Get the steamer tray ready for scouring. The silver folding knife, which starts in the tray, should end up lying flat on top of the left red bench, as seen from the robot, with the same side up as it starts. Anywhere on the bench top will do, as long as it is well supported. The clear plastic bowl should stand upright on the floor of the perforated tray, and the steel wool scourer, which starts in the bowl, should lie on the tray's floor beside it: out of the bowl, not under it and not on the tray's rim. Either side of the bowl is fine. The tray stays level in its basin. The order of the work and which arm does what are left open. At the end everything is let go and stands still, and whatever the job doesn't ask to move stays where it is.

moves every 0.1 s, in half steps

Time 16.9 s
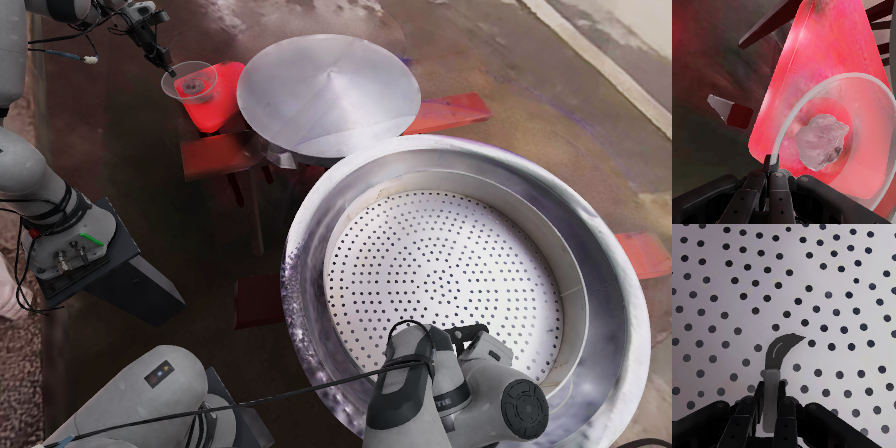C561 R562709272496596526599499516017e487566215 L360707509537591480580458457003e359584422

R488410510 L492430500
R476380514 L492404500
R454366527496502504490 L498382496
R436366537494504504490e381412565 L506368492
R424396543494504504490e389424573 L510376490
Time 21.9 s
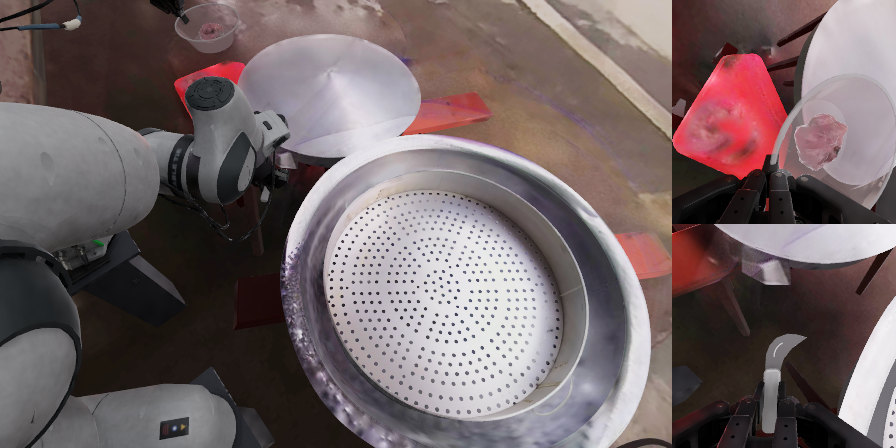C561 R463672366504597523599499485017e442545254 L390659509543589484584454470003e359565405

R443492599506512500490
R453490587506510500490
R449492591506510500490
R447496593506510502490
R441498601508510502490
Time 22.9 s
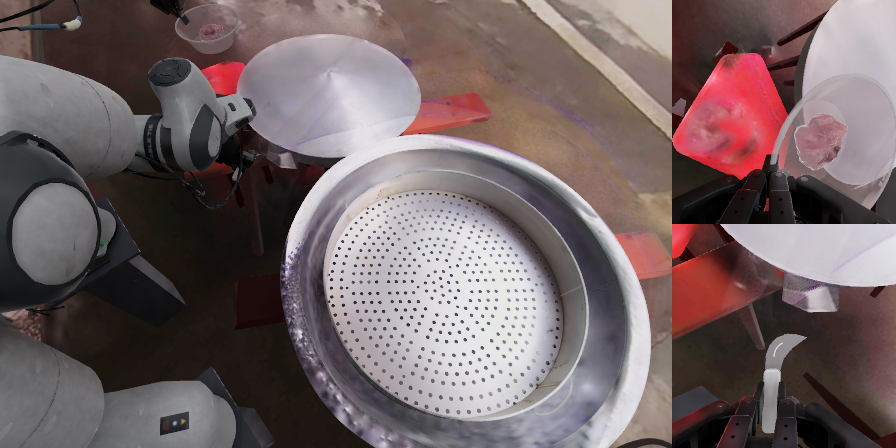C561 R442680387505597523598500478017e434552274 L390660509543589484584454470003e359565406

R457496592506508500490
R457496594506508498490
R449498601506510498490
R457492588506508498490
R451494587506508498490
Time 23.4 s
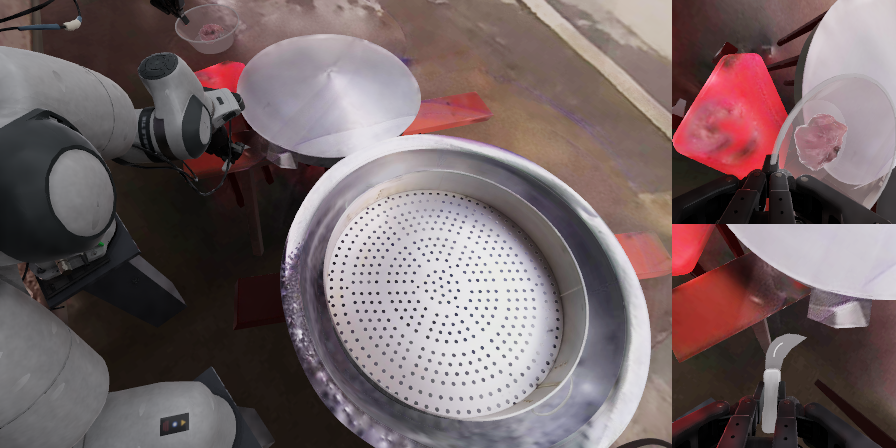C561 R433684397505597524597501474017e431557284 L390660509543589484584454470003e359565406

R449496589504508498490
R441496595504508496490
R451490583504506496490
R449494585502508496490
R447494587502508498490
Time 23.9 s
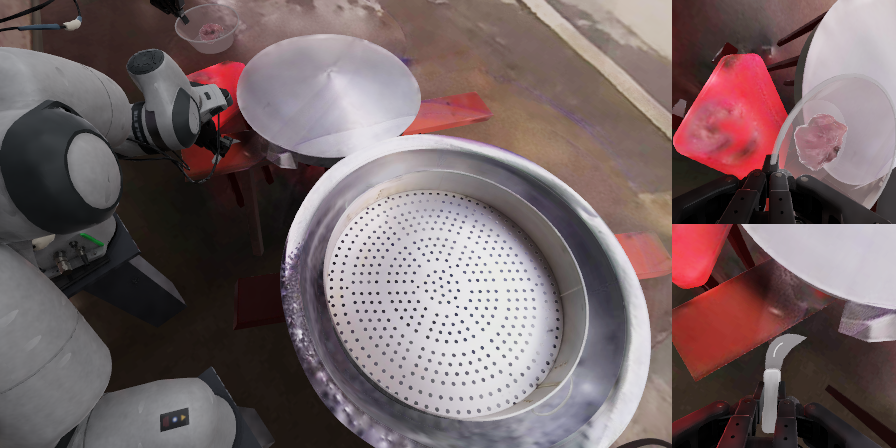C561 R424689407506597524596501471017e426564292 L389660509543589484584454470003e359565406

R443496595502508498490
R453492583504506498490
R451500583504506496490
R449508585504506496490
R441514589504506498490
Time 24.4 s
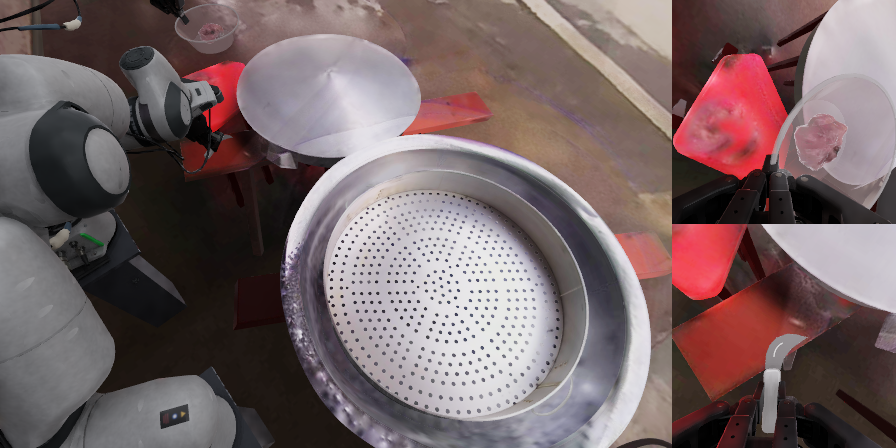C561 R415695417507597523595501468017e422573300 L389660509543589484584454470003e359565406

R453506579504504498490
R455516578
R457524576
R453532577
R459520568
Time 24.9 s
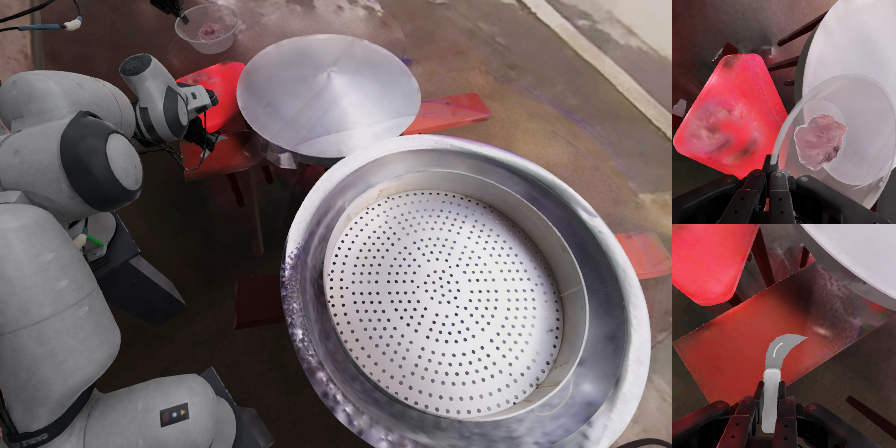C561 R408705424508597523595500468017e418584307 L389660509543589484584455470003e359565406

R461526564
R467526560
R469524556
R471520554
R473508550
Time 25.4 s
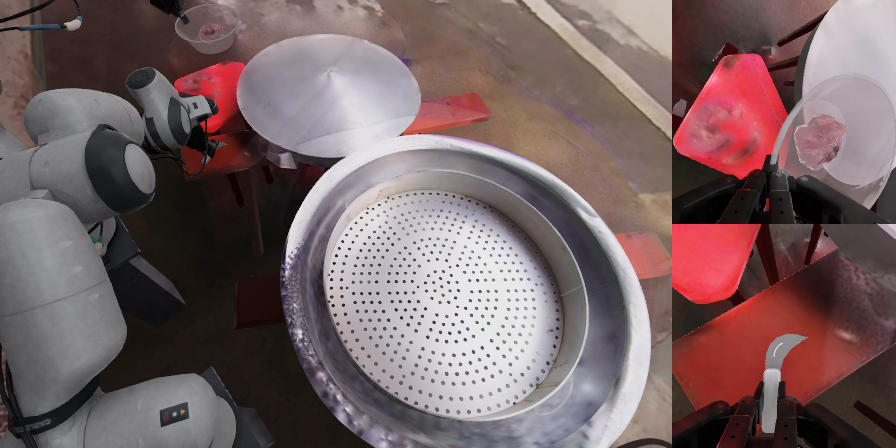C561 R404717428508597523595499468017e416594312 L390660509543589484584455470003e359565406

R475498548
R477490546
R478486542
R480484540
R480482538
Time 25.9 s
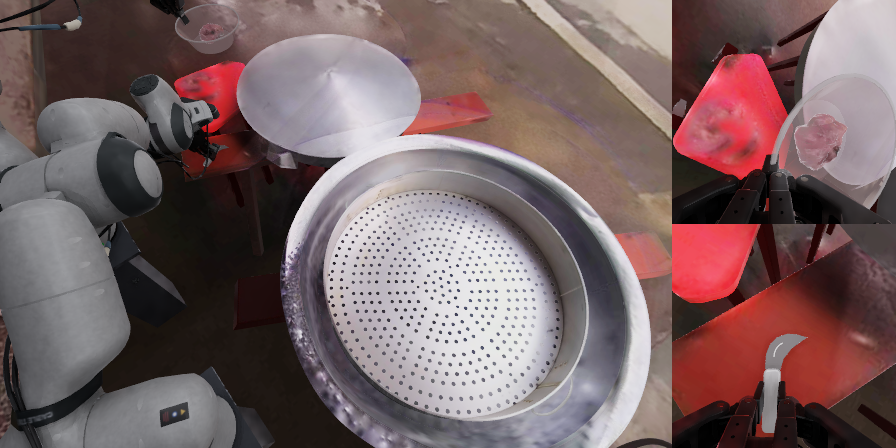C561 R403722430508597523595499468017e416600314 L389660509543589484584455470003e359565406

R480482536
R480484536
R482484532
R484484530
R500500500500500500490
